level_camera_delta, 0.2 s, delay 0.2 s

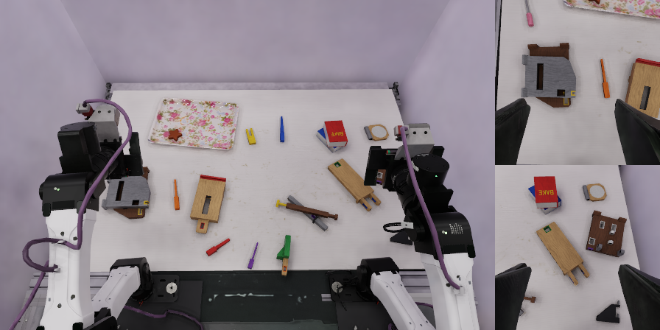R 341 653 410, 12 38 92, 99 -12 -8, 86. L -301 668 429, -4 60 80, 100 0 5, 86. Camera 952, 0 85 53, 100 0 0

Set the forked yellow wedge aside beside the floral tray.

R493503512482491508500 L503490498501504500500
